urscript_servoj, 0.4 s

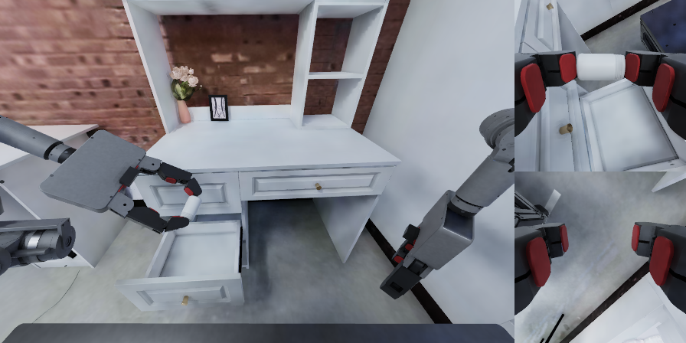R joints -22 37 60 -112 94 132 11, 385 -427 -240, 1 2 -100, 67 -74 -1, 106. L joints -148 -66 94 -105 -94 115 47, 484 198 -45, 7 -78 -62, -89 23 -39, 53. Torso joints 118. Base. Camera 129 -1 317, 83 1 -56, 0 -100 -1
servoj([-0.3793, 0.6463, 1.0387, -1.9552, 1.6365, 2.3001, 0.1952]) # right
rq_move(0) # right
servoj([-2.5805, -1.1582, 1.6322, -1.8410, -1.6439, 2.0142, 0.8224]) # left
rq_move(129) # left
set_torso([0.118])
set_base([0.000, 0.000, 0.0000])

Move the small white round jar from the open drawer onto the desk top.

servoj([-2.5343, -1.1247, 1.4802, -1.8147, -1.7167, 1.9251, 0.6462]) # left
rq_move(153) # left
set_base([0.000, 0.000, -0.0005])
